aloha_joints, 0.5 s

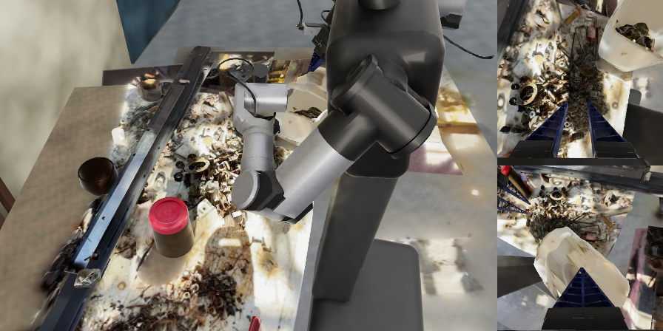R joints 52 -39 -42 -128 -94 70 -135, 141 -382 204, 45 37 -81, 42 -89 -18, 0. L joints -42 24 -56 -115 39 80 86, 255 -87 146, 10 -48 -87, -97 -24 1, 40. Camera 90 789 985, 14 -67 -73, -98 -21 0
[-0.729, 0.417, -0.971, -2.015, 0.684, 1.399, 1.502, 0.39, 0.901, -0.683, -0.729, -2.243, -1.638, 1.217, -2.348, 0.00]

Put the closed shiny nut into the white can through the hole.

[-0.793, 0.468, -0.935, -1.787, 0.759, 1.461, 1.571, 0.34, 0.901, -0.684, -0.729, -2.243, -1.638, 1.217, -2.348, 0.00]
